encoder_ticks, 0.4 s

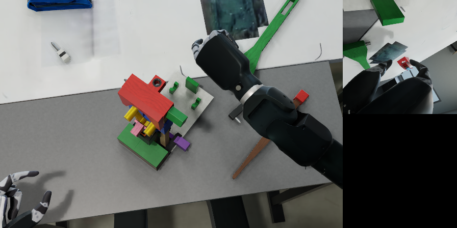R joints -45 -30 46 7 -83 1 11, 583 -102 89, 76 -9 -65, 46 78 43, 36, tips 20 90 174, 22 144 191, 2 93 123, -16 98 125, -34 101 121. L joints 16 39 -1 -23 -4 -14 8, 318 249 157, 46 -88 -8, 77 35 53, 36, tips 11 89 170, 14 144 182, 20 94 118, 37 92 111, 53 94 119. Camera 182 26 1018, 27 -3 -96, -11 -99 0
1533,1705,2571,2128,1105,2065,2172,36,20,90,174,22,144,191,2,93,123,-16,98,125,-34,101,121,2229,2493,2042,1782,2002,1893,2136,36,11,89,170,14,144,182,20,94,118,37,92,111,53,94,119

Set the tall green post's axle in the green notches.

1511,1691,2606,2183,1055,2050,2224,40,20,90,173,22,144,191,2,93,123,-16,98,125,-34,101,121,2229,2493,2042,1782,2002,1893,2136,40,11,89,170,14,144,182,20,94,118,37,92,111,53,94,119
